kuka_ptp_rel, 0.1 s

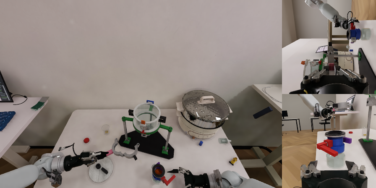R joints -34 35 -49 67 55 42 -57, 341 -144 41, 8 97 -23, 99 -10 -6, 77. L joints 22 -29 58 -73 66 -36 -68, 405 170 191, 23 -97 6, 1 -6 -100, 14. Camera 100 -9 833, 76 2 -65, 2 -100 -1

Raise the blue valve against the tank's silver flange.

R: PTP_REL {A1 0.04, A2 0.39, A3 0.01, A4 -0.15, A5 -1.07, A6 0.15, A7 0.97}
R: GRIP(78.0)
L: PTP_REL {A1 -0.32, A2 -0.10, A3 0.04, A4 0.27, A5 0.31, A6 -0.37, A7 0.40}
L: GRIP(0.0)
